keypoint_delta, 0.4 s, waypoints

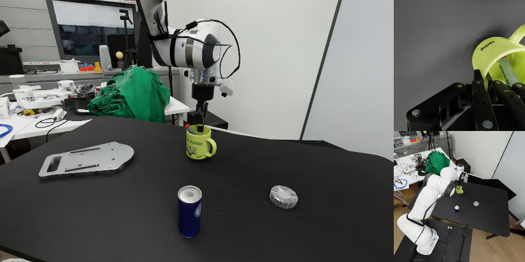R 25 304 665, -1 100 0, -20 0 -98, 7. Camera 408, 1 43 90, 100 -3 0

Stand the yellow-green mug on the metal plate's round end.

R323467497500501491503501504
